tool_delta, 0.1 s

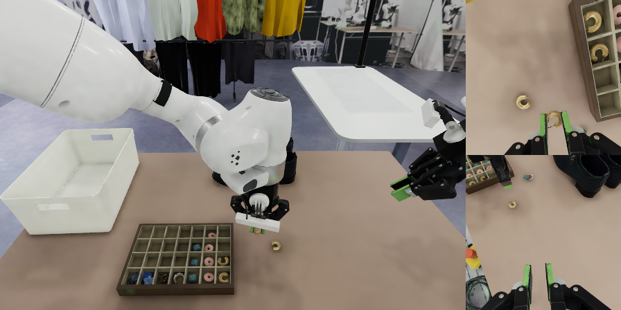R 343 370 405, -53 82 22, 38 0 92, 22. L 59 516 434, -1 100 0, -99 -1 12, 24. Camera 577, 0 57 82, 100 0 0

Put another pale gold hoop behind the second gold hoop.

R500500500500500500499 L522550500501500468477
